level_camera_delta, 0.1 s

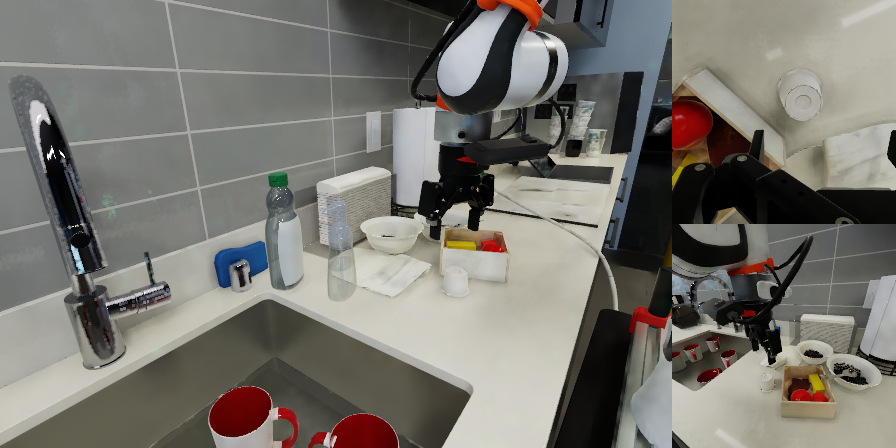R 204 237 593, -2 100 0, -90 -2 -44, 88. Camera 352, -1 33 94, 100 4 0

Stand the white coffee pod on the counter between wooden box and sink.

R511498498500501497500
